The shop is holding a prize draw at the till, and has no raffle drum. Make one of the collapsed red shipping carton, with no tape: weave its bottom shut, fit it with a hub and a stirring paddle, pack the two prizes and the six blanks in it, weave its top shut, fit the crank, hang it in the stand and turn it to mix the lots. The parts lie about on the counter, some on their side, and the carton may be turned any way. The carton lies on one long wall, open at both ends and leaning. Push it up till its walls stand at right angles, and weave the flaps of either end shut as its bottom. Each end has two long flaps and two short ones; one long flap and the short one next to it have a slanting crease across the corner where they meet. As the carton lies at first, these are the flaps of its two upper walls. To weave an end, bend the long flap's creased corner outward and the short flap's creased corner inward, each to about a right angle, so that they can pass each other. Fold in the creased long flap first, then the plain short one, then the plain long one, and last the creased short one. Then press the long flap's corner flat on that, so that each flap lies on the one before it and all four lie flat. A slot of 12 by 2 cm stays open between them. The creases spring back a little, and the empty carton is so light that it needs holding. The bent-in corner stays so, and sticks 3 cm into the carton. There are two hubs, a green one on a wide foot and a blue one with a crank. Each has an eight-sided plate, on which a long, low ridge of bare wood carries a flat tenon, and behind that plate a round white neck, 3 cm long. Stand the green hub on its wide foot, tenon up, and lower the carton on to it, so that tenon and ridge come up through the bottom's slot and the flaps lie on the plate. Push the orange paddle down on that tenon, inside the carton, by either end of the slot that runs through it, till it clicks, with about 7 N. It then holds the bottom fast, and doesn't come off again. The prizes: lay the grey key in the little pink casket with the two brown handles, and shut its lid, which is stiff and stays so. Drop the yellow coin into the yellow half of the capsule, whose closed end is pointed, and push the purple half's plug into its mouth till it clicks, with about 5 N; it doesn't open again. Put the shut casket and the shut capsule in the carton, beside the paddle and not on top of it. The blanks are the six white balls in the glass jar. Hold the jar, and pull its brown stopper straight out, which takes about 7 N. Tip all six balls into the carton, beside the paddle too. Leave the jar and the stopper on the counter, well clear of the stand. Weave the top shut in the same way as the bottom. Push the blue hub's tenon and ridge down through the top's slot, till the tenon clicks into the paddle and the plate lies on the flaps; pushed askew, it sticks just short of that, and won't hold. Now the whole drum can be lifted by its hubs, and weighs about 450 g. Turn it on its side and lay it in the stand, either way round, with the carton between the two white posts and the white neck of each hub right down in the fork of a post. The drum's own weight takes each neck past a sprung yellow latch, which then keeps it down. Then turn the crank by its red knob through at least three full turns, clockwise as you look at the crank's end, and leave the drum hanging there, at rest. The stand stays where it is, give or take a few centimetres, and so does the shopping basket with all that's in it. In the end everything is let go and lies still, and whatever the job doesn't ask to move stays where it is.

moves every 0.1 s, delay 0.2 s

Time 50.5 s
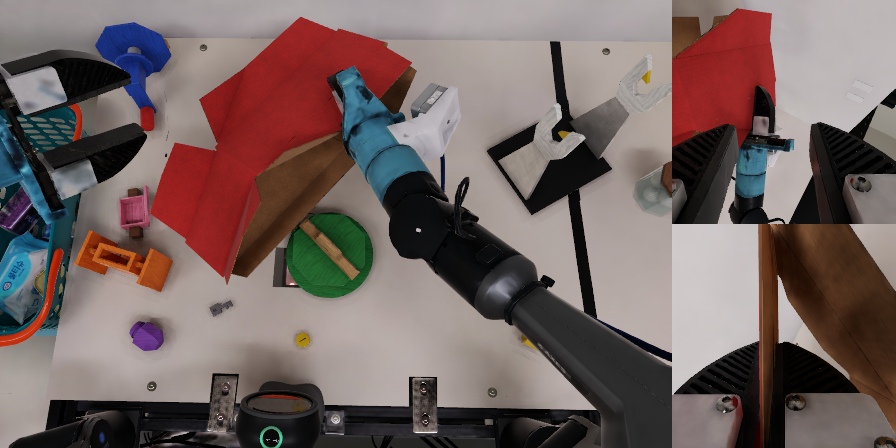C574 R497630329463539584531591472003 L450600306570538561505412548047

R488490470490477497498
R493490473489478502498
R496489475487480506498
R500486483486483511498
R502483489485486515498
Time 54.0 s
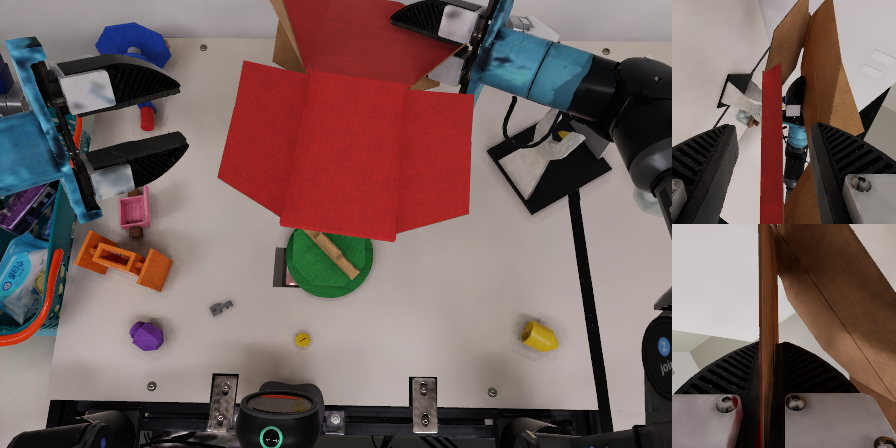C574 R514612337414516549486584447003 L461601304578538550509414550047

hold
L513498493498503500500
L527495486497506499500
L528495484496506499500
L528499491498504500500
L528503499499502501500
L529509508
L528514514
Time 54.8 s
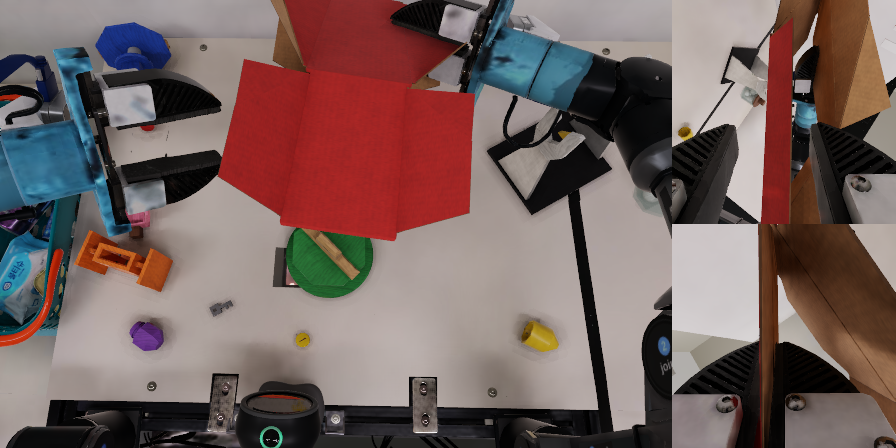C574 R514612337414516549486583447003 L472600299583538541512417554047

L526518518
L526519518
L517513513
L508507508
L500504503501498500475
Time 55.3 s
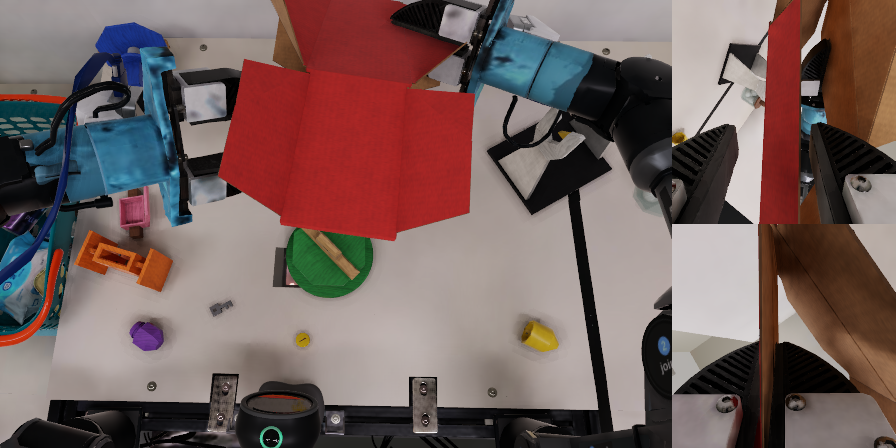C574 R514612337414516549486583447003 L484606303583539540513417554047

L498505501501499500475
L498506500501499501463
L498507498501499501475
L498505498500499501489
R497500499 L498502499
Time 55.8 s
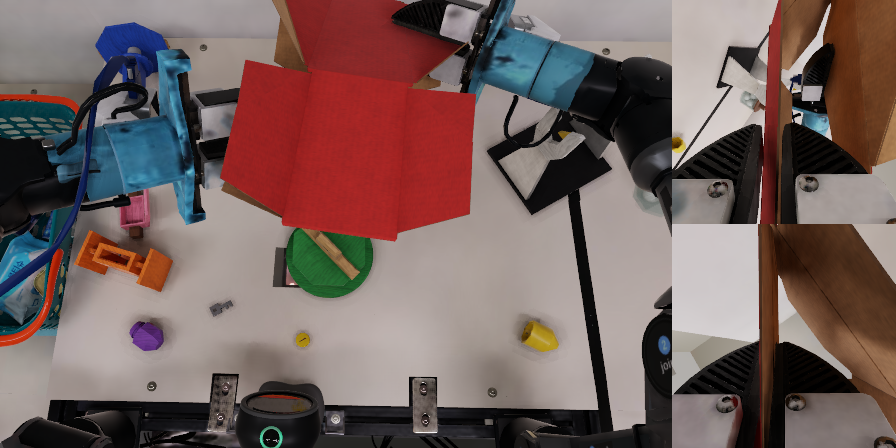C574 R515612337415516549485583447003 L485608303583539541513417554008

R498500499 L498516501
R498500499 L497531503
R498500499 L497530503
L497535508
L497539513
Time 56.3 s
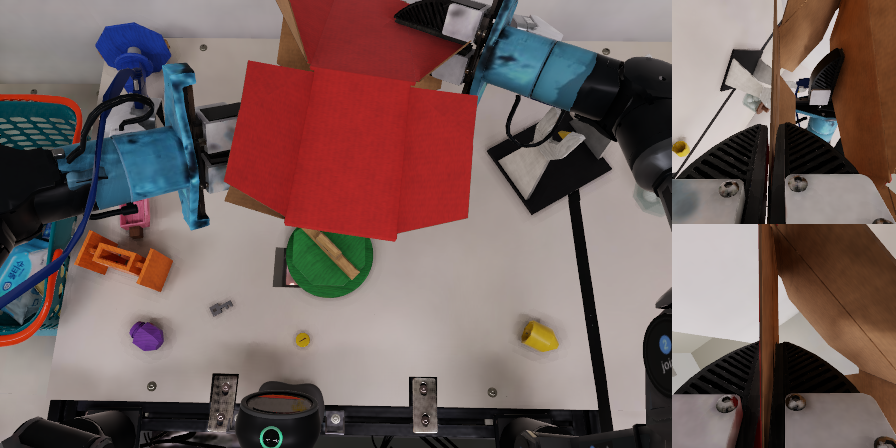C574 R515612337415516549485583447003 L485613303583538541512416553005

L497533512
L498533517
L498534522
L498528519
L499527522500499500497
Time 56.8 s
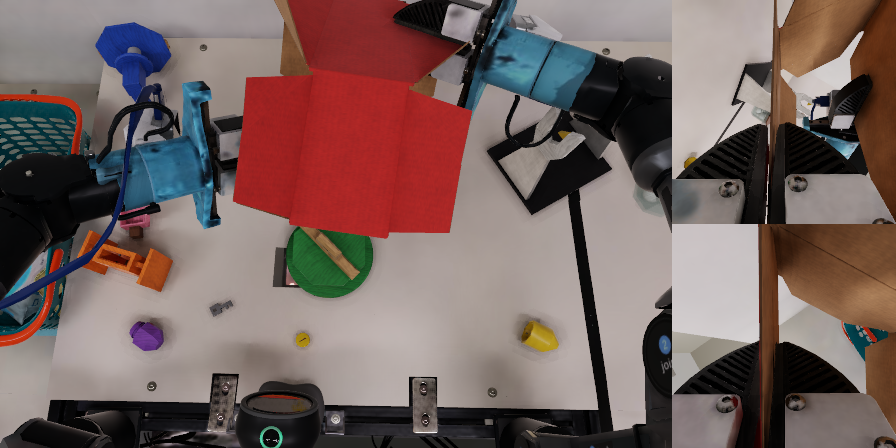C574 R515612337415517549485584447003 L485625308583539541513416553005

L500527527
L500521523
L499511513
L499504504
L495499497500500500520
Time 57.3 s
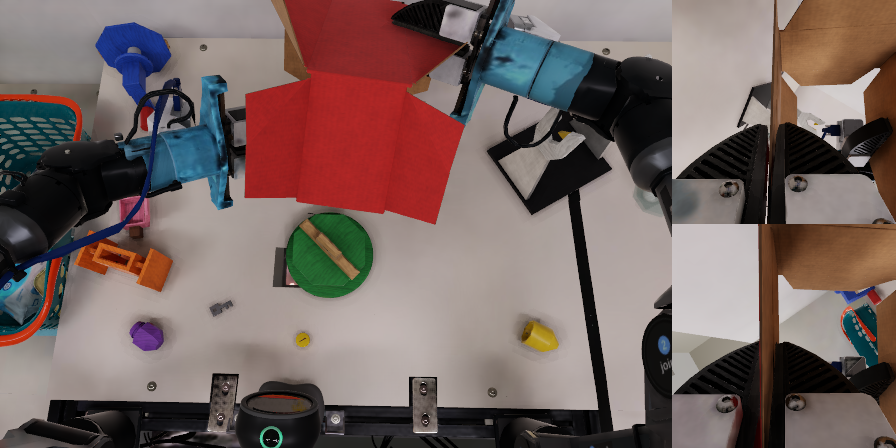C574 R514612337414517549486584447003 L485636317582539542513416553005

L492495493500500500520
L480490486499500500521
L470485481500501500508
L470485480
L470475480
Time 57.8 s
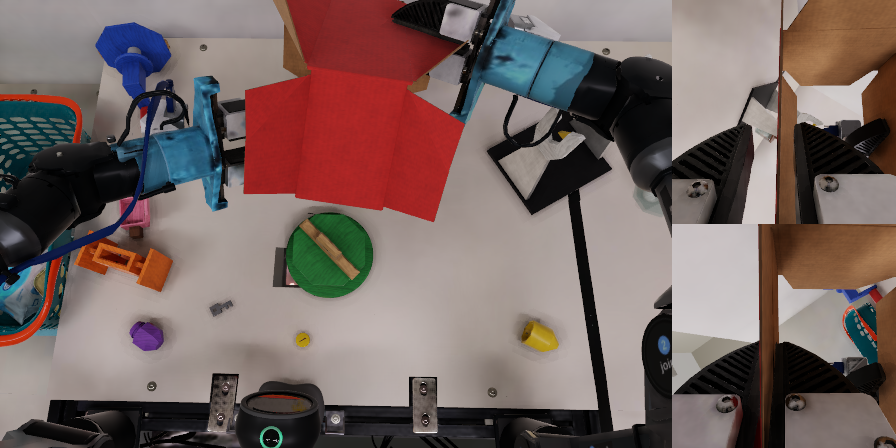C574 R514612337415516549485583447003 L482634316582539543512416554027

L470465481
L473452484500501501508
L475442489500500501508
L477438491500500502508
L478438491500500502505
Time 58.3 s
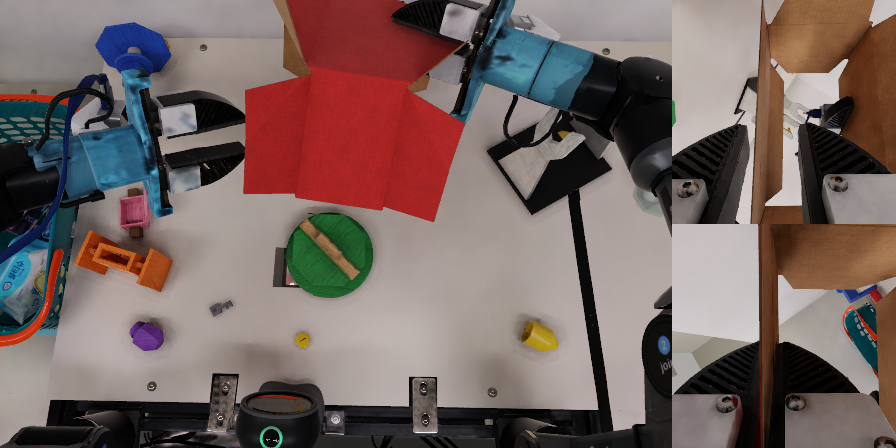C574 R514612337415516549485583447003 L470621311582538543511416553034

L485460492
L492481494
L496497496
L497500497
L497499497
